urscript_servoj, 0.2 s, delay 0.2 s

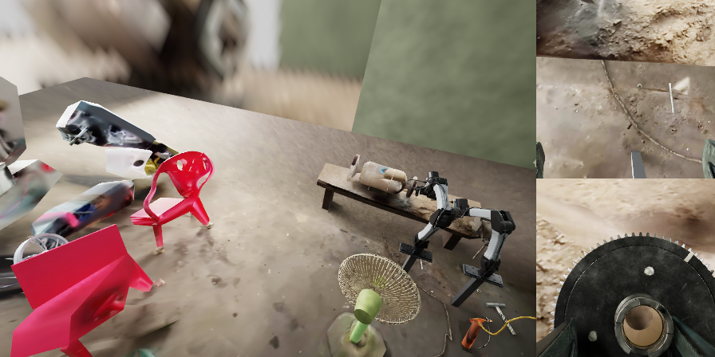R joints 26 109 69 -7 11 11, 456 -11 73, 68 12 -73, 19 -98 2, 57. L joints 14 77 97 -85 5 12, 270 251 292, 43 2 -90, 3 -100 -1, 98. Camera -1433 667 1517, 70 35 -62, 45 -89 0
servoj([0.4523, 1.9033, 1.1970, -0.1269, 0.1938, 0.1850]) # right
rq_move(107) # right
servoj([0.2420, 1.3462, 1.6962, -1.4792, 0.0914, 0.2018]) # left
rq_move(0) # left

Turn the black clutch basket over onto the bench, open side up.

servoj([0.4393, 1.9317, 1.2216, -0.1180, 0.2091, 0.1662]) # right
rq_move(219) # right
